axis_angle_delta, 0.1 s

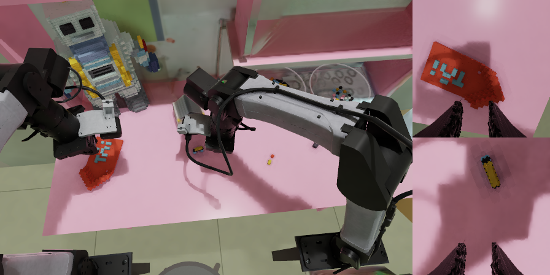R 273 -30 72, -2 8 -100, 97 -22 -4, 23. L 261 261 159, 2 -13 -99, -98 -19 1, 24. Camera 2 24 704, 43 -4 -90, -9 -100 0

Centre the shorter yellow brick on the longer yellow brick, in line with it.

right position: 0.0 -1.6 0.7; rotation: 0.12 -0.16 -0.98 16.3; gripper: 2.4
left position: 0.0 0.0 0.0; gripper: 2.4
